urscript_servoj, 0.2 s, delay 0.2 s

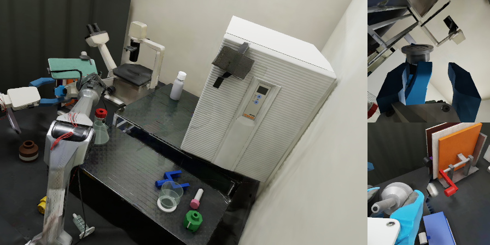R joints 31 113 -108 43 40 90, 456 133 225, 36 75 -56, 87 -48 -8, 43. L joints -12 77 -23 2 -53 -5, 427 154 240, 96 -28 7, 18 77 61, 67. Camera -253 -536 786, 83 21 -51, 40 -87 29
servoj([0.5490, 1.9804, -1.8860, 0.7491, 0.7046, 1.5680]) # right
rq_move(163) # right
servoj([-0.2037, 1.3385, -0.4023, 0.0331, -0.9202, -0.0801]) # left
rq_move(113) # left

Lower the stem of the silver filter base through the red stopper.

servoj([0.5494, 1.9693, -1.9071, 0.7735, 0.7072, 1.5733]) # right
rq_move(255) # right
servoj([-0.1934, 1.3573, -0.4034, 0.0621, -0.9350, -0.0893]) # left
